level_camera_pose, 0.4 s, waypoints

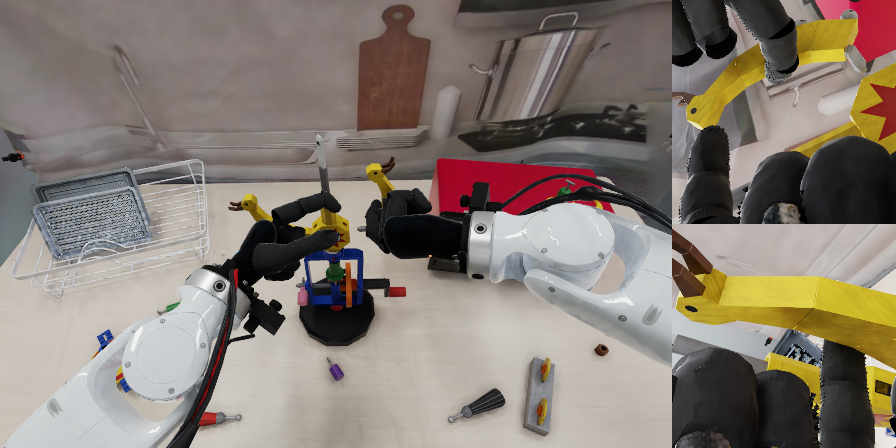R 69 390 404, -7 48 87, 99 15 -1, 24, tips -5 -138 192, 1 -173 188, -4 -127 90, 6 -125 86, 10 -127 69. L -15 352 324, 99 -17 0, 3 20 98, 50, tips -41 127 192, -32 186 187, -11 134 94, -1 132 80, 10 126 67. Camera 697, -2 72 69, 100 3 0
R517597351493548587599515499024t500500500i500500500m500500500r500500500l500500500 L496588331599483500503520598050t500500500i500500500m500500500r500500500l500500500

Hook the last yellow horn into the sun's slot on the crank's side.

R515598351494550587599514499000 L496588331599483500503520598053
